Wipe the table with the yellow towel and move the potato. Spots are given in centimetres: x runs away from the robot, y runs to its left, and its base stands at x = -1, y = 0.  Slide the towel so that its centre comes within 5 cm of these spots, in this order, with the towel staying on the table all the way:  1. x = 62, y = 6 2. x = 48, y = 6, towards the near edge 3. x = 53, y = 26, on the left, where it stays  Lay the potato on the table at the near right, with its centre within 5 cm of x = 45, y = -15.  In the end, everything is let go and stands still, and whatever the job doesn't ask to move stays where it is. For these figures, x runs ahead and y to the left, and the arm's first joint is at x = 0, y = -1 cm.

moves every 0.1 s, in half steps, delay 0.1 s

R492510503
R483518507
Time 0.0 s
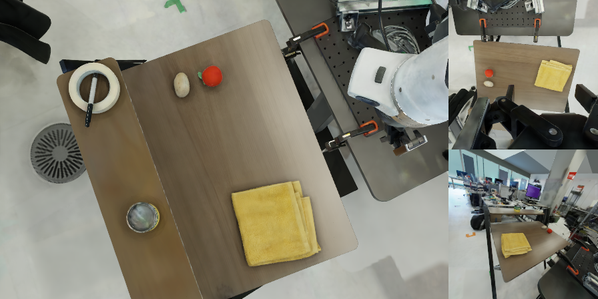C583 R568726294494600507543509410089e661658368

R466540516500504500500
R448558526498506500500
R442562527498506500500
R437568532498506500500
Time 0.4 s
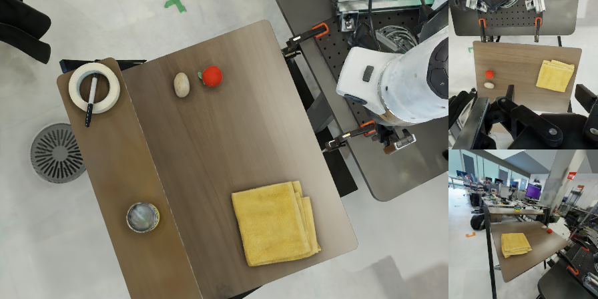C583 R564731295496600507541508409089e659658367

R434568530498504502500
R433572533498504502500
R450554525
R448554526498502502500
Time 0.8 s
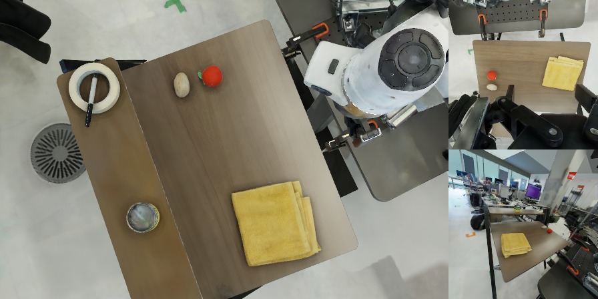C583 R556740299497600506537507407089e654657365

R444556526498502502500
R436564530498502502500
R450552525
R448556526498502502500
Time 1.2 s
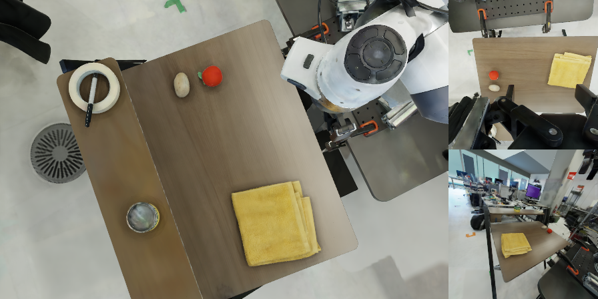C583 R549749303498600506534506406089e649656363

R444560526
R436566530499504504500
R450552525
R448556526
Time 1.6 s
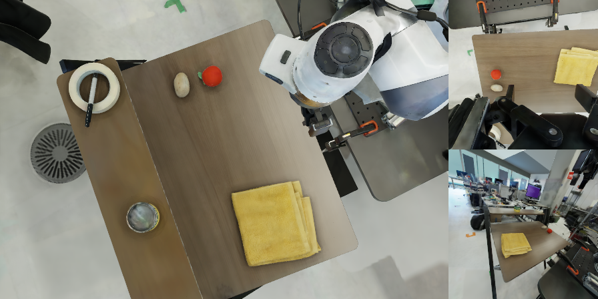C583 R542757306498600505531506405089e643656361

R444558526498502502500
R436564530498502502500
R448552526
R444556526500502500500
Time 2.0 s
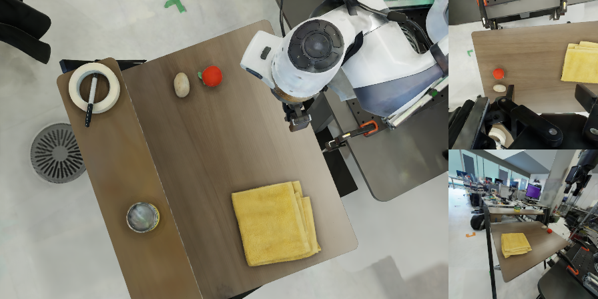C583 R535766310498600505528505404089e636657359

R440556525500502502500
R430562527498502502500
R441548521
R439552521498502500500
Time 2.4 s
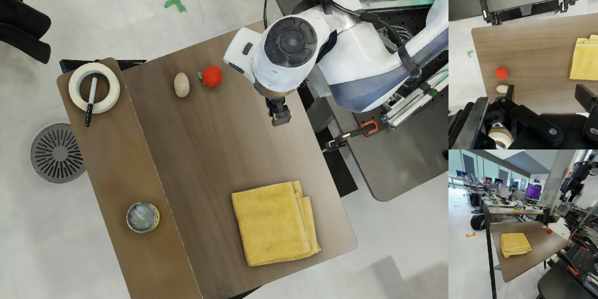C583 R528774314498600504525504403089e628658358

R435554522498502502500
R427562525498504502500
R441550521
R439554523
